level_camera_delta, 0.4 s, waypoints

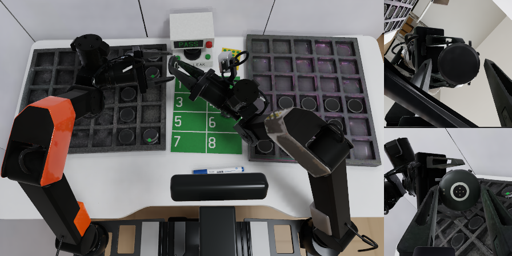R -45 583 380, -82 -21 53, 33 58 74, 46. L -66 585 385, 97 11 21, -5 -78 63, 59. Camera 790, -1 94 35, 100 2 0

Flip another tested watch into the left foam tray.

R500500500500500500488 L504499498500500500498
